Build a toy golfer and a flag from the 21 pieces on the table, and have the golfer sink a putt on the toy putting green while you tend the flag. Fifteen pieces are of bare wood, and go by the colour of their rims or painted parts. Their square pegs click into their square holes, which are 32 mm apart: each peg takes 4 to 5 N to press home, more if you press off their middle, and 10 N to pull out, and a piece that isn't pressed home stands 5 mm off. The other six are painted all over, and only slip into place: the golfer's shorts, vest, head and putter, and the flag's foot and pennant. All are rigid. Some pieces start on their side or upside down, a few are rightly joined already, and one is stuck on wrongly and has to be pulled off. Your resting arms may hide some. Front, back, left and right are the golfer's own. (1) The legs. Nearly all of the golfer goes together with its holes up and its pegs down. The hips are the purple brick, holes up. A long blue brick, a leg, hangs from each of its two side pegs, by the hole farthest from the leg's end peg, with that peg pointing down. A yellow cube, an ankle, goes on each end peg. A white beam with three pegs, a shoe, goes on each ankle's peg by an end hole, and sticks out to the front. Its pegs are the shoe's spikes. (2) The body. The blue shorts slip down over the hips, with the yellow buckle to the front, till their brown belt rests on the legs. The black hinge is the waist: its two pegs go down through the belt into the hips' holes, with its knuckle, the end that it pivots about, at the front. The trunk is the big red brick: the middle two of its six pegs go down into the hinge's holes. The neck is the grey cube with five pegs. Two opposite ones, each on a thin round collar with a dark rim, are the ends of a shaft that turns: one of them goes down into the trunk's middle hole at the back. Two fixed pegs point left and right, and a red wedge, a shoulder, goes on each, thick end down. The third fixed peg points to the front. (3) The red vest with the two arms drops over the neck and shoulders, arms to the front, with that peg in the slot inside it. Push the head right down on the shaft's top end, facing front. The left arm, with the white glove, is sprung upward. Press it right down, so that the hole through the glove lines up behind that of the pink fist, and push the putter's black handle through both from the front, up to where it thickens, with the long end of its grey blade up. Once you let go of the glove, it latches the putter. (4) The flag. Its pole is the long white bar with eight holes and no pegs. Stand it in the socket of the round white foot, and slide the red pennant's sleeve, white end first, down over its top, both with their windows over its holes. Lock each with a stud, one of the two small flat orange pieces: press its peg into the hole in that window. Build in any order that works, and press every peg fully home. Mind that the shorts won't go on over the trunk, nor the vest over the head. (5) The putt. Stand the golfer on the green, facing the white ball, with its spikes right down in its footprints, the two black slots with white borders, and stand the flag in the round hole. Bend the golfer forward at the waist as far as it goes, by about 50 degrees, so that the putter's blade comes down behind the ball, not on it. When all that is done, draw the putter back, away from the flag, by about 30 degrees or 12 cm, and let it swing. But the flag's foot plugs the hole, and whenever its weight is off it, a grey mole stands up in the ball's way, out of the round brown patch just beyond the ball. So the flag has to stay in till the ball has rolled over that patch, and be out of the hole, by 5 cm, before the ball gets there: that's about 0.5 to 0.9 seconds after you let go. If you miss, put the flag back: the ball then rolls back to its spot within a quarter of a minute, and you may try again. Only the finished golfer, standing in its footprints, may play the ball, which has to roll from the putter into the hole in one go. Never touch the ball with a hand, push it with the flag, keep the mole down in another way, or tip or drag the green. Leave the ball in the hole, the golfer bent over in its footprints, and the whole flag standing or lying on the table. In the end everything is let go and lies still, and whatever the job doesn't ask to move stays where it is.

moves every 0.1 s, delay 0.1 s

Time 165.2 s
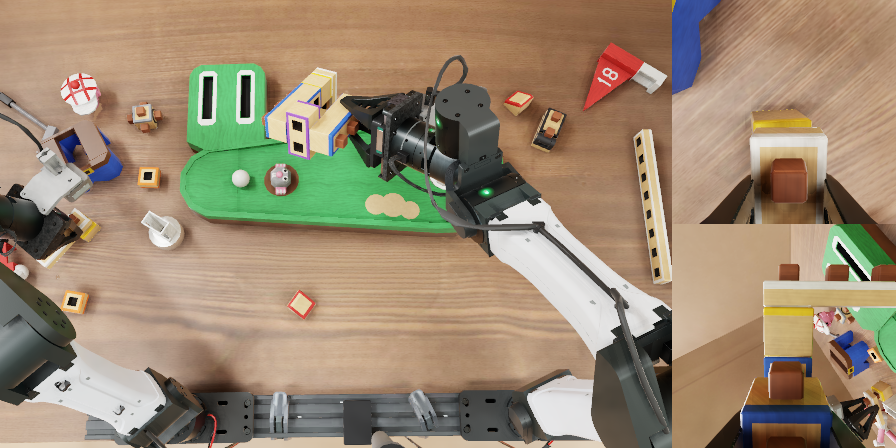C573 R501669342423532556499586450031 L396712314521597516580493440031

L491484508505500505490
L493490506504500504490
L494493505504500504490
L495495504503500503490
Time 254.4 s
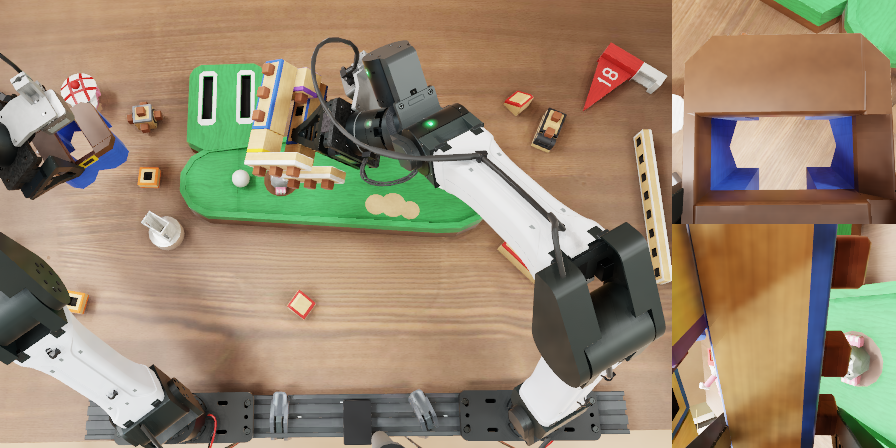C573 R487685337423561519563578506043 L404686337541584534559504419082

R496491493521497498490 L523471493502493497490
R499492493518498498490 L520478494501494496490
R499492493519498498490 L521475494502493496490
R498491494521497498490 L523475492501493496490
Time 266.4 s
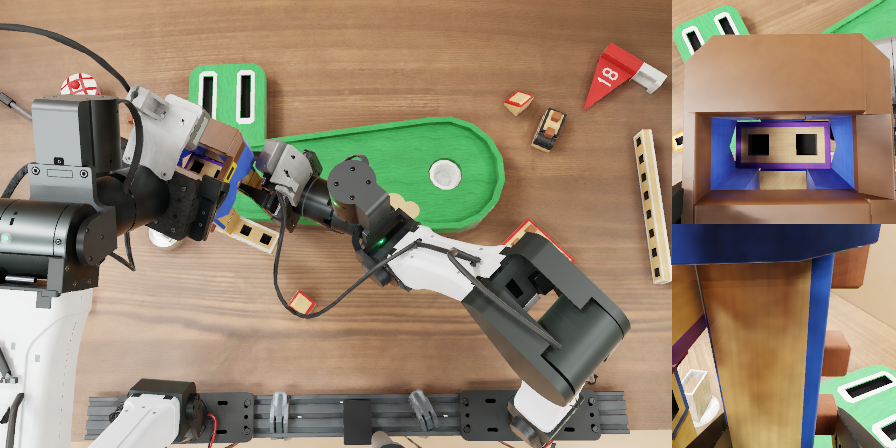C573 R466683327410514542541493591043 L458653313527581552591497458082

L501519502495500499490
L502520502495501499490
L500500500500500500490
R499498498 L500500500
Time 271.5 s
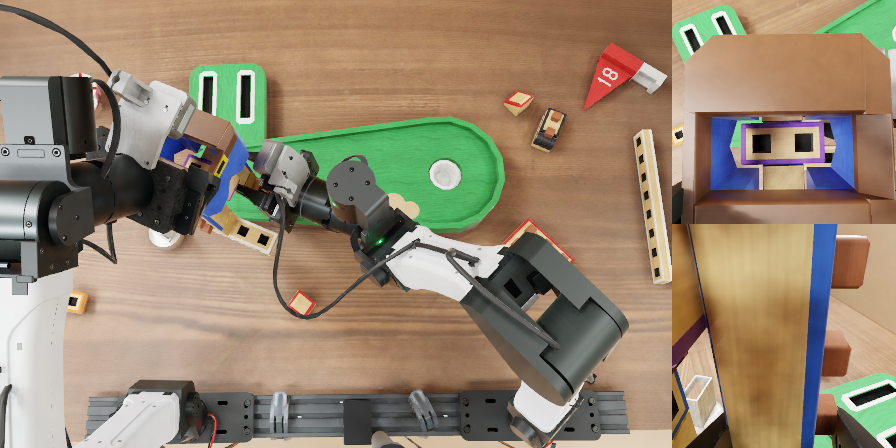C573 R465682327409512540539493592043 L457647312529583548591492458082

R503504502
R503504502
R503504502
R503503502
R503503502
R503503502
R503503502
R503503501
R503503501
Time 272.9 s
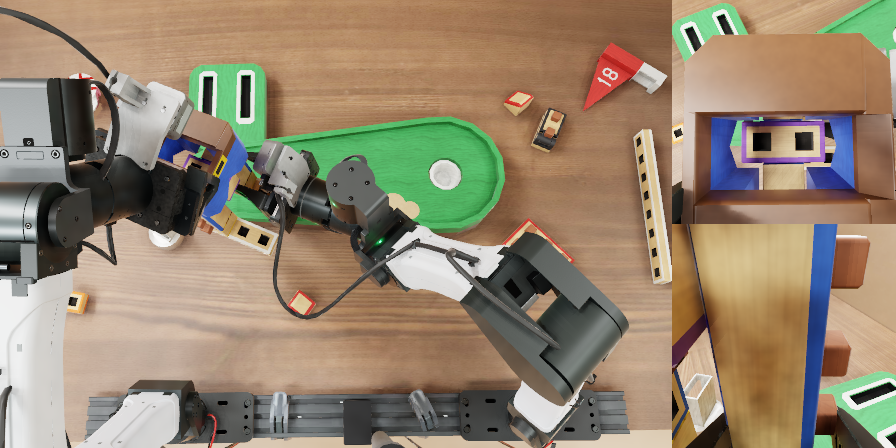C573 R465682326409512540539493592043 L457647312529582548591492459082

R502502500
R502501500
R502501500
R501501500
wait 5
L501503501499501501490
L501506502498501501490
R501502500 L501508502497502501490
R501502499 L501507502498502501490
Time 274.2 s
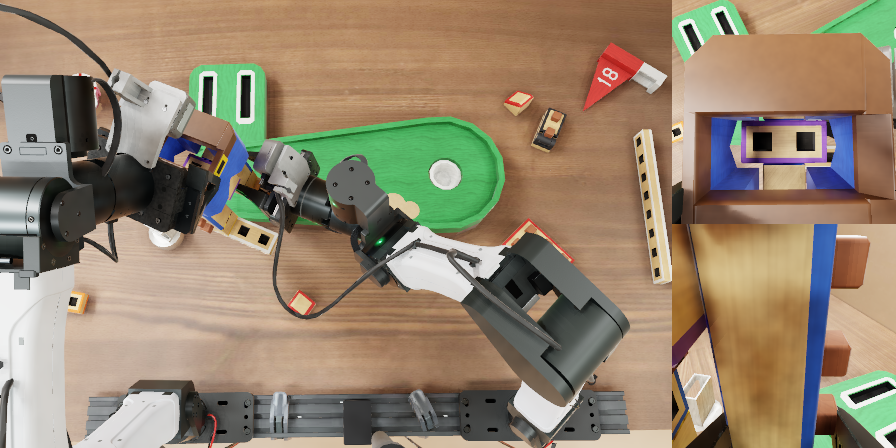C573 R465682327409513541540493591043 L457649313529584546591491459082

R501502499 L502506501
R501502499 L502507500
R500502499 L501506499
L500503497
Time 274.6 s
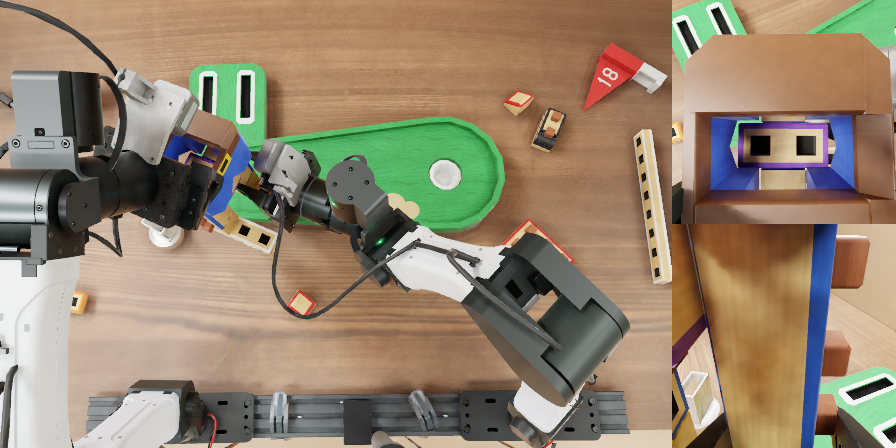C573 R466683327410514542541493591043 L457651314531584546590489459082

R499498498 L499501497
R499498498 L499501497
R499498498 L499501497
R499498498 L499501497
R499498498 L499501497
R499498499 L498501497
R500498499 L498501498
R499498499 L498499498
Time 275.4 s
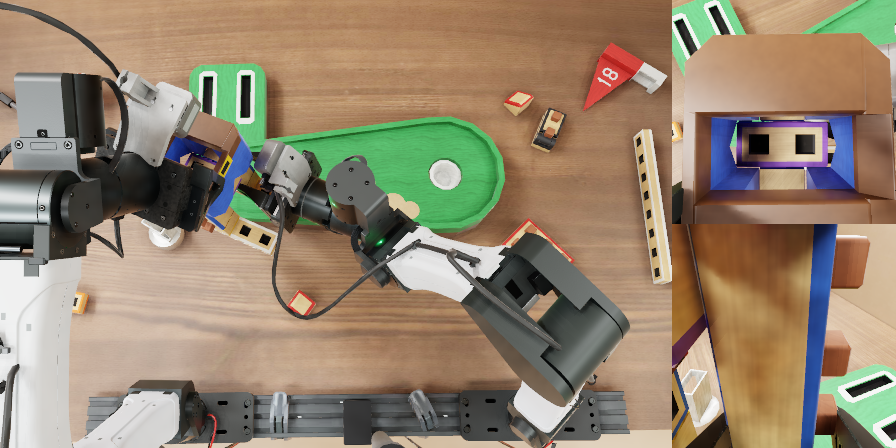C573 R466683327410514542541493591043 L457652314531584545590489458082

R499499498 L498499498
R499499498 L498499498
R499499498 L498499498
R499499499 L498499498
R499499499 L498498499
R500499499 L499499499
hold
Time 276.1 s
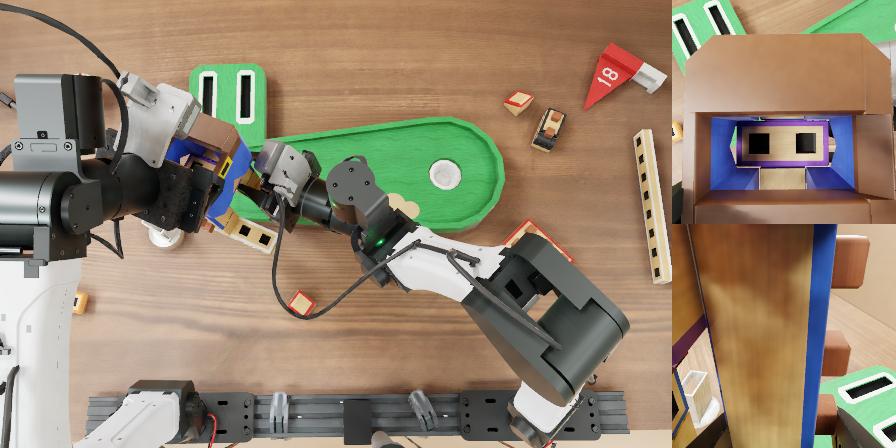C573 R466682327410513542541493591043 L457652314530584545590490458082

R499500498
R499500498
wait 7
L500502500
L500505501
L500506501
L500508501
L500510502
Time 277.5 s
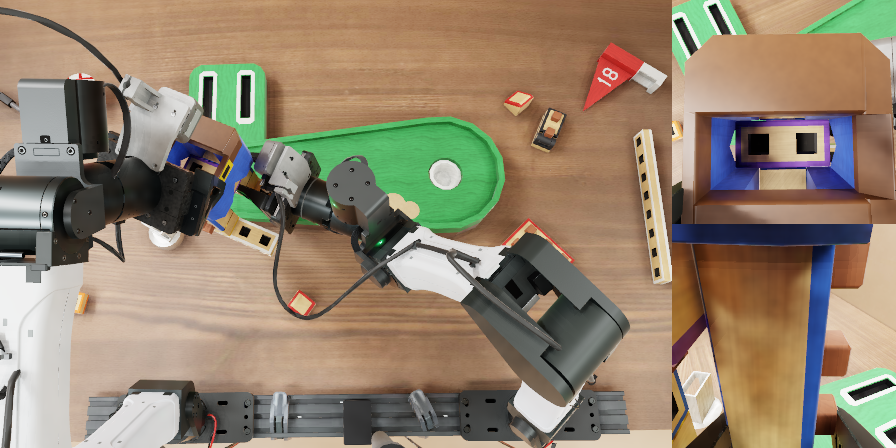C573 R466682327410513541540493591043 L458653313530584545590491458082

L500509502
L500509502
L501509502501499500490
L500508502
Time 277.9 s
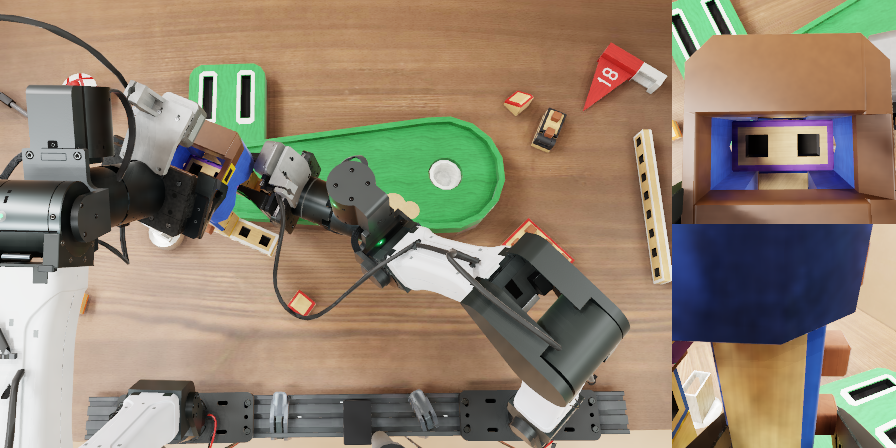C573 R466682327410513541540493591043 L458655313530584546590491457082

L500509502
L501510502
L500509502
L500509502
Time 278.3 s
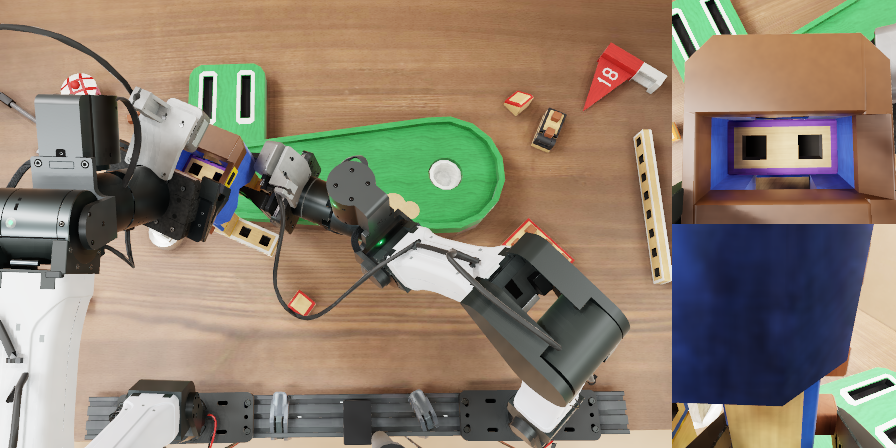C573 R466682327410513541540493591043 L458657313530584546590491457082

L501509502501499500490
L501509502
L500510501
L501510502
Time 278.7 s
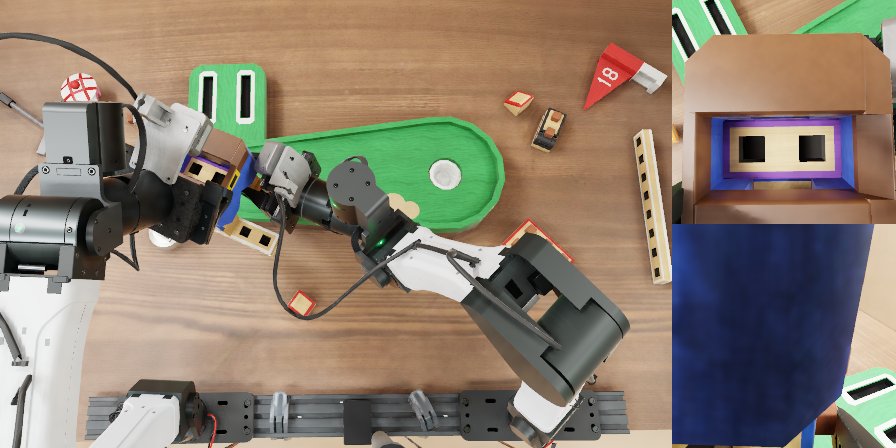C573 R466682327410513541540493591043 L458660313529583547590493457082

L501509502
L500509502
L500510502
L501509502
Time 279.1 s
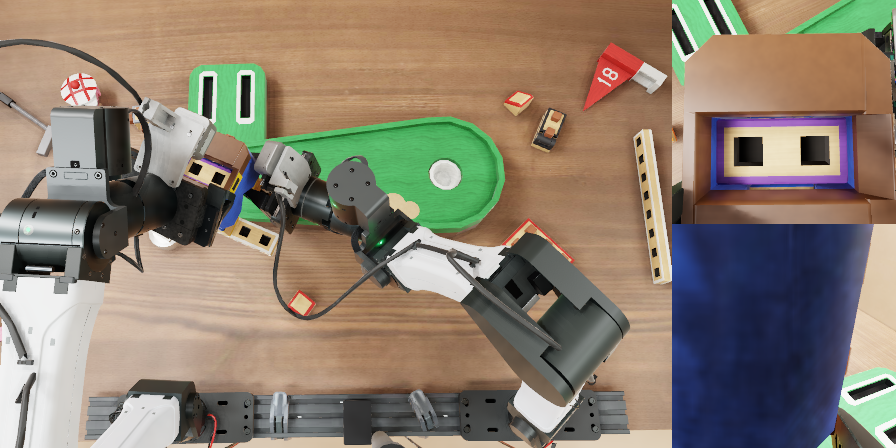C573 R466682327410513541540493591043 L459663313529583547590493457082

L500506501
L500504501
L500503501
L500503501
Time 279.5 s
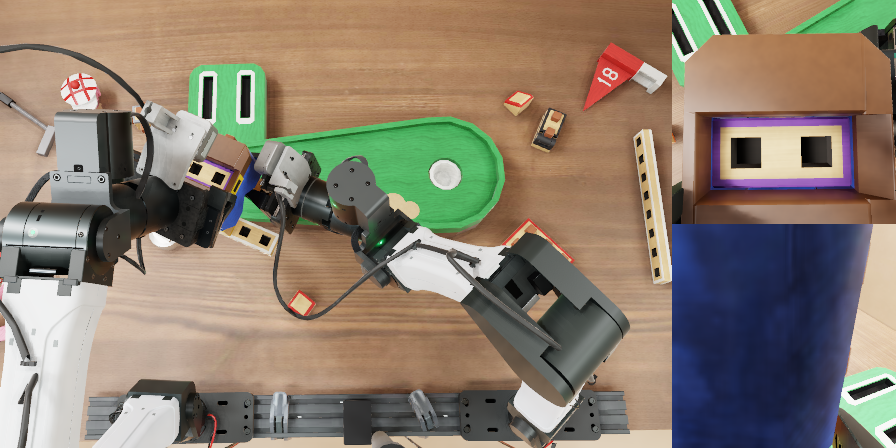C573 R466682327410513541540493591043 L459663313529583548590493457082

L500503502
L500503502
L500503501
L500503502
L500503502
L500503501
L500503501
L500503501
L500503502
L500503502
L500503501
L500503501
L500503501
L500503502
L500503501
L500503501
L500503501
L500503501
L500503501
L500503501
L500503501
L500503501
L500503501
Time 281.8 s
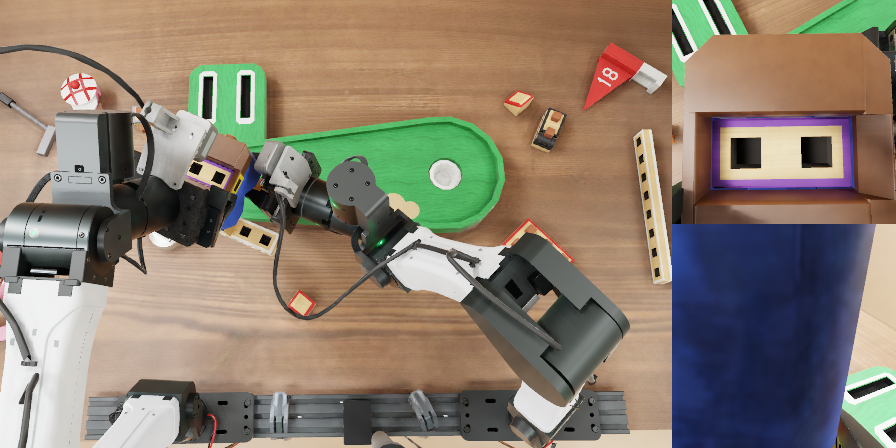C573 R466683327410513541541493591043 L459663314529583548590492458082

L500502500500500500517
L500502500500500500517
L500501500500500500512
L501496501
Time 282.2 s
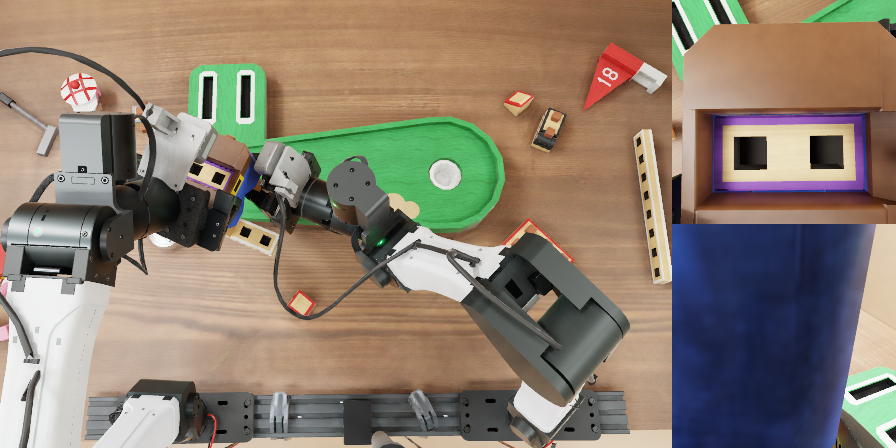C573 R466683326410513540540493591043 L458665313528584547591493459098

L502496501
L503496501
L499487496
L495477491501501497500
L495468487502502497500
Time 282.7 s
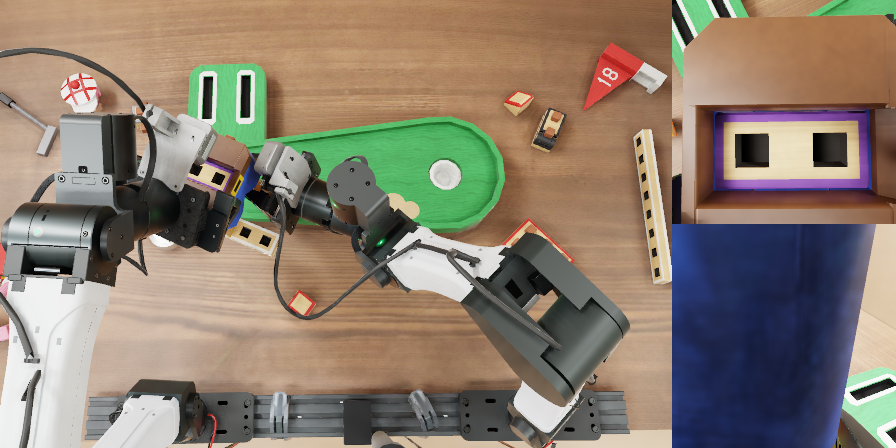C573 R466682326409513540540493591043 L457666311527586544591492460098

L496458490506503497500
R515497497499501495490 L500466494507504498500
R529494493497501490490 L503475499507504498500
R529490492498501491490 L504483500505504498500
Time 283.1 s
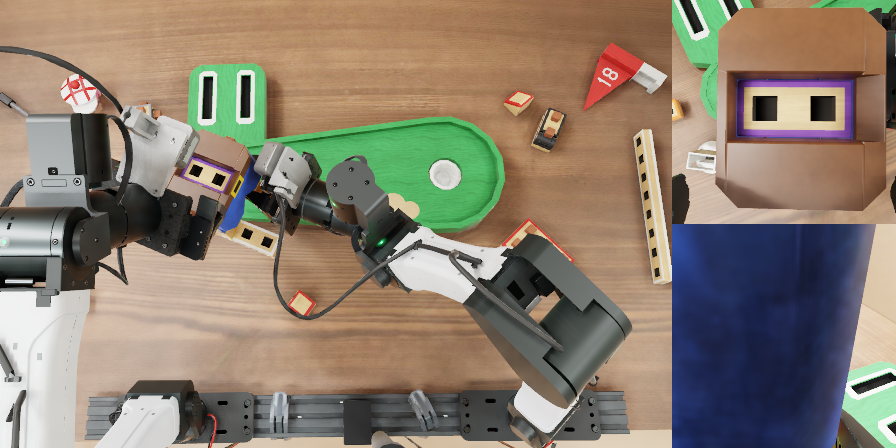C573 R467684326410519540540494592043 L455659309526585545592492461098

R532490489498500491490 L504484499505504497500
R533501482495499487490 L503485500505503498500
R538506477493499485490 L501488500504502500500
R538506478494498485490 L501488499504502500500
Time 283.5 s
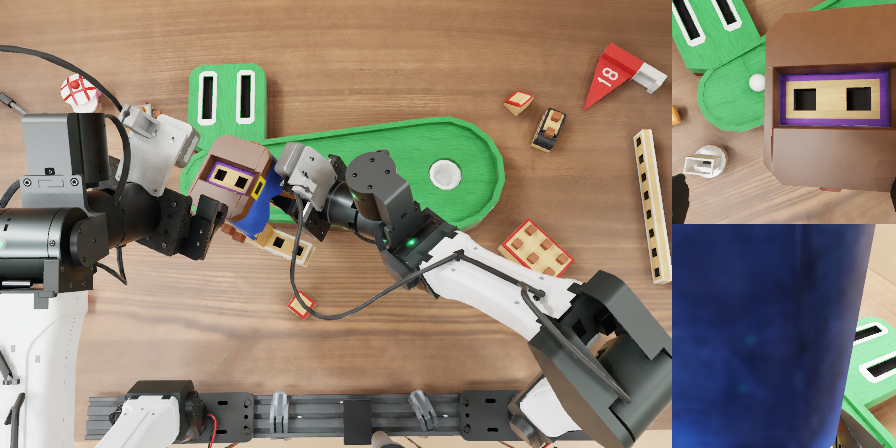C573 R478684323415535540541495591043 L456658309528584545591491460098

R538504482495499484490 L501488499504502500500
R537503485495499484490 L502487499504503499500
R536502485496499484490 L502487499504503499500
R536499487497500484490 L503487499504503499500
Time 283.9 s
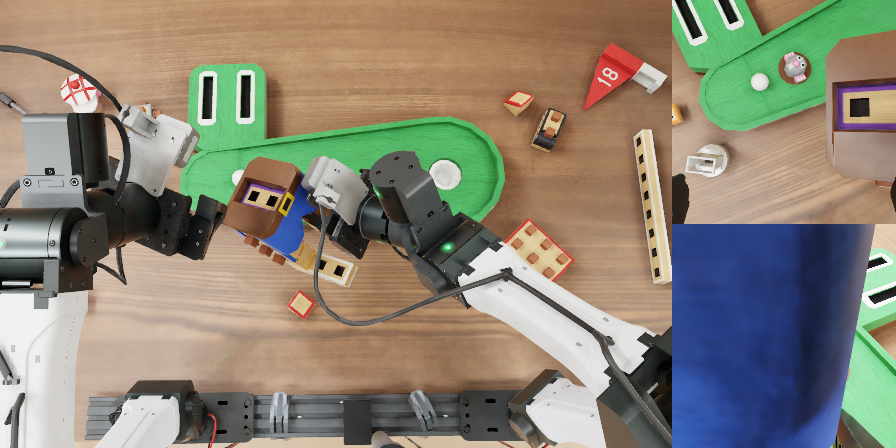C573 R494688315427559534540497591043 L455659309528585545591492460098

R523493494500500490490 L503487500504503499500
R523492495500500490490 L503487500504502499500
R529498491497500487490 L503487499504502499500
R526499491497499489490 L502487499504502499500
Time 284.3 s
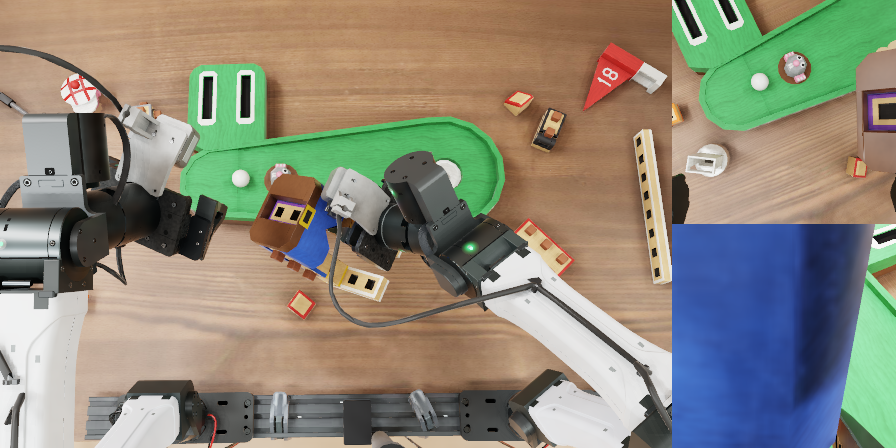C573 R502689311436571531540496591043 L455659309528585545591492460098

R527499492498499489490 L502487500504502499500
R530501490496499487490 L503487499504503499500
R526501491497499489490 L503487499504503499500
R522504493498499490490 L503487500504503499500
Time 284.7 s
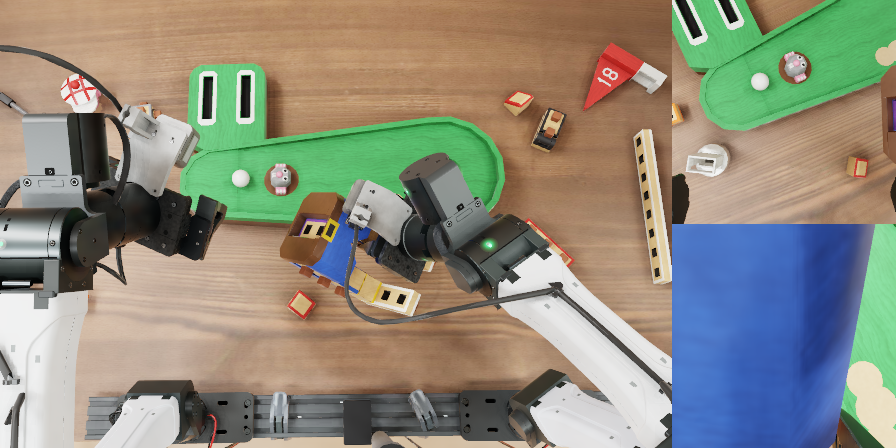C573 R514693306450583524540497592043 L455659309528585545591492460098

R521508491497499490490 L503487500504503499500
R525514487495499489490 L503487499504503499500
R526517487494499489490 L503487499504503499500
R529524484492499487490 L503487499504503499500
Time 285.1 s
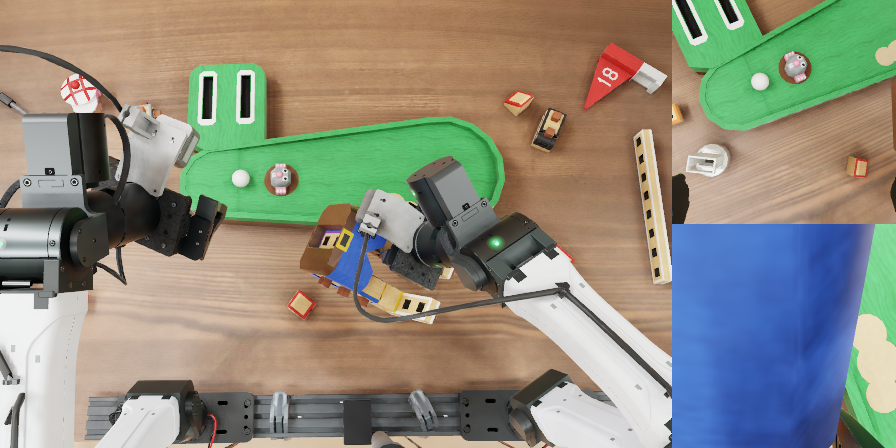C573 R520696303460589521540496592043 L455659309528585545591492460098

R531531481490499485490 L503487499504502499500
R532536479489499485490 L503487499504502499500
R525531482491499488490 L503488500504502499500
R522530484491499489490 L503489500504502499500
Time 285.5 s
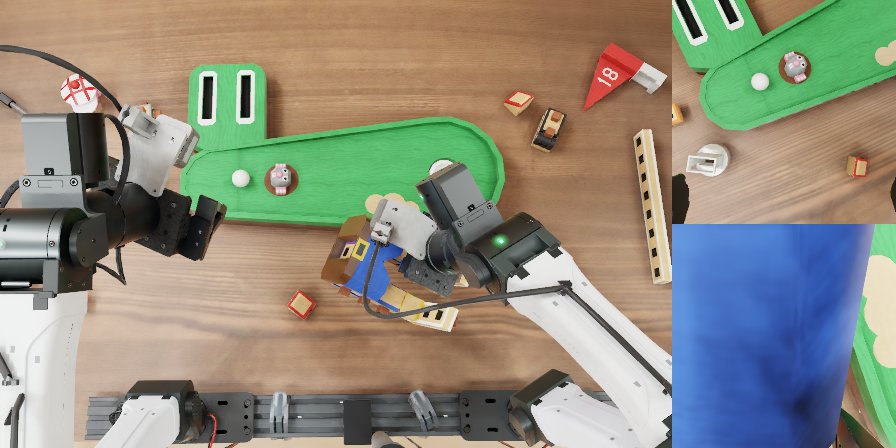C573 R528701301470594517540496592043 L455658309528585545591492460098

R520529484491499490490 L503488500504502499500
R521530483490499490490 L503488500504502499500
R519528483491499491490 L502488500504502499500
R515526484492499493490 L502489500504502499500
